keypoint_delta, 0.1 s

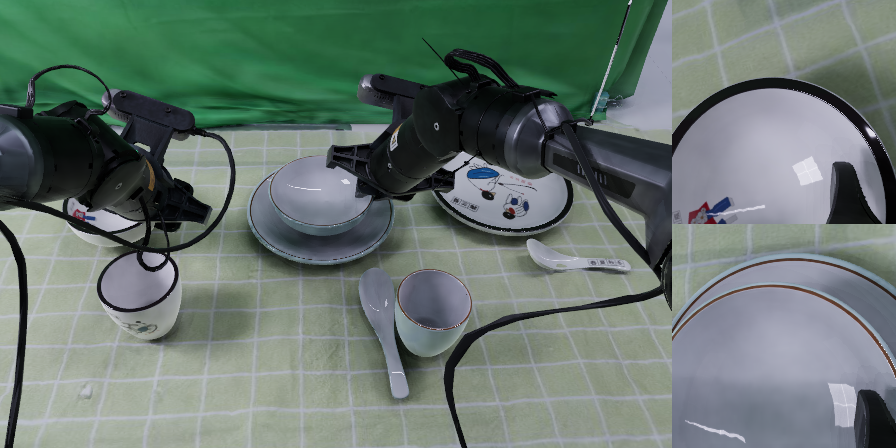R 55 456 497, -26 84 48, 96 27 4, 13. L -186 452 457, -5 81 59, 95 22 -22, 35. Camera 508, 2 72 69, 100 -3 0

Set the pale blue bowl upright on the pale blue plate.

R499507501481496497520506500 L497509502468492510535508494
